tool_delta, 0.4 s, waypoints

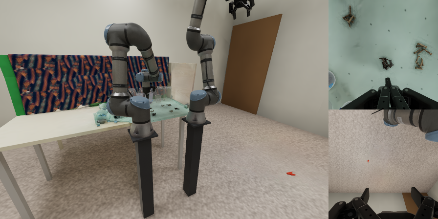R 511 -270 1033, 39 88 28, -52 -5 85, 88. L -169 394 1251, 0 100 0, -11 0 -99, 0. Camera 445, 0 34 94, 100 0 0

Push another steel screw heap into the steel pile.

R500500500500500500500 L499500537500500500501
